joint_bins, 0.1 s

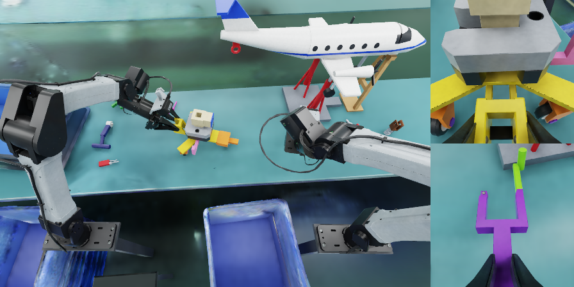R joints 41 81 48 -33 28 42, 283 -260 88, 58 -12 -81, -15 -99 4, 13. L joints -18 119 82 -43 59 79, 343 135 91, -18 -84 -51, -97 22 -2, 32. Camera -85 -3 714, 49 1 -87, 1 -100 -1

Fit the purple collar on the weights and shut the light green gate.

126 129 130 134 118 114 0 128 128 128 128 128 128 52
